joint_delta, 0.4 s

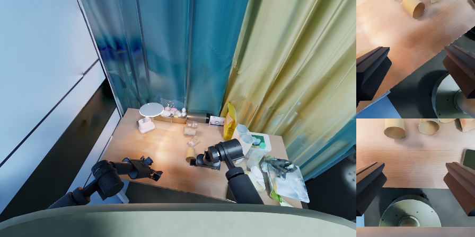R joints -81 110 79 -76 -27 71 26, 522 -141 242, 34 -6 -94, -17 -99 0, 68. L joints -89 -91 138 -97 2 62 -1, 496 107 270, 40 -41 -82, -73 -68 -1, 62. Torso joints 464. Base. Camera 119 1 1066, 66 -1 -75, 0 -100 1

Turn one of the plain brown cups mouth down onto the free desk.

R500500500500500500500499 L500500500500500500500499 B520501505
